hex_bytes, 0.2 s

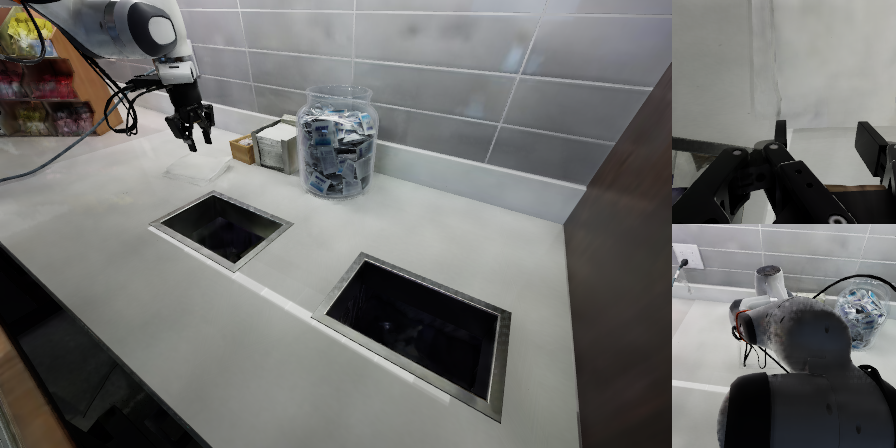R -380 301 751, 1 100 2, 38 -2 93, 55. Camera 403, 1 61 79, 100 -2 0

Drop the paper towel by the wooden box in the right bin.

99C9958BD8027FD7B4612
